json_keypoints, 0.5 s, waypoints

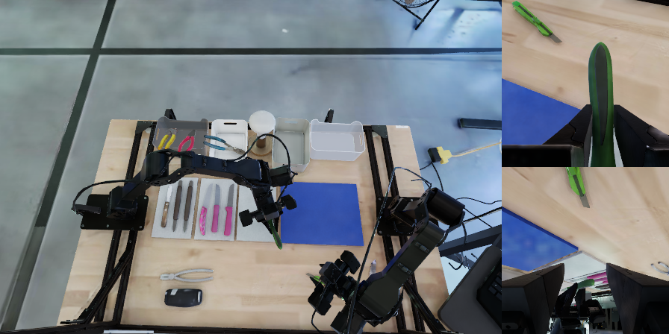R -197 -168 107, 40 47 -79, -75 66 1, 45. L -67 -42 84, -70 -31 -64, -36 93 -5, 15. Camera -290 25 1024, 43 1 -90, 2 -100 0
{"right": {"points": [-245.7, -224.8, 201.5, -173.0, -189.9, 107.0, -221.8, -147.1, 107.6]}, "left": {"points": [17.2, -5.6, 160.9, -73.6, -26.1, 83.2, -61.0, -58.9, 85.0]}}

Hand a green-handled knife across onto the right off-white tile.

{"right": {"points": [-261.9, -287.4, 157.0, -191.5, -235.0, 69.0, -246.8, -200.5, 69.3]}, "left": {"points": [57.7, -6.6, 150.3, -29.8, -13.9, 67.8, -27.6, -33.7, 69.7]}}
